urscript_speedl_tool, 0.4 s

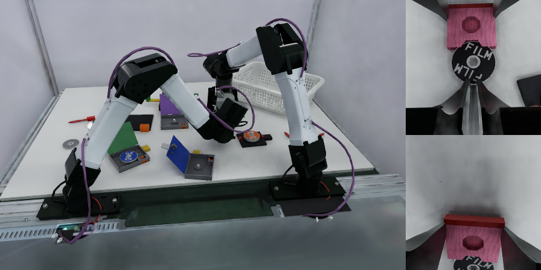R 76 589 992, 1 93 37, 100 1 -5, 62. L 71 584 888, 5 34 94, 100 -1 -5, 12. Camera 607, 0 56 83, 100 0 0

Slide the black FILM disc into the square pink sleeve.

speedl(in_tool([0.000, 0.000, 0.000, 0.00, 0.00, 0.00]), a=5) # right
rq_move(194) # right
speedl(in_tool([-0.020, 0.002, 0.008, 0.00, 0.01, 0.00]), a=5) # left
rq_move(222) # left
